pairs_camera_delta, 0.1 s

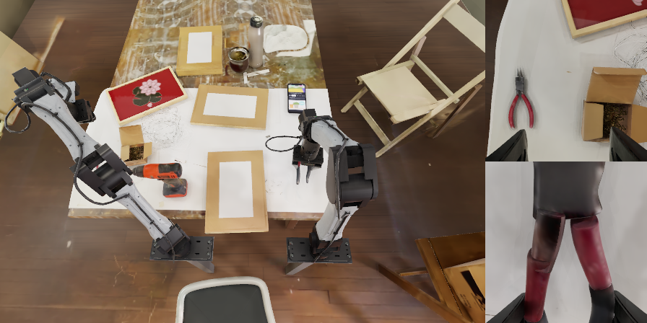R 229 18 984, 3 51 86, 99 11 -11, 54. L -521 -141 866, -9 4 100, 97 -22 9, 56. Camera 933, -2 -46 -89

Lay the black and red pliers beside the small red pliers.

R: position x=-6 y=-14 z=+12 rotation rx=+2.4 ry=+4.1 rz=+8.3 grip=-41 | L: position x=+88 y=-7 z=-44 rotation rx=-0.9 ry=-1.3 rz=-2.8 grip=+7
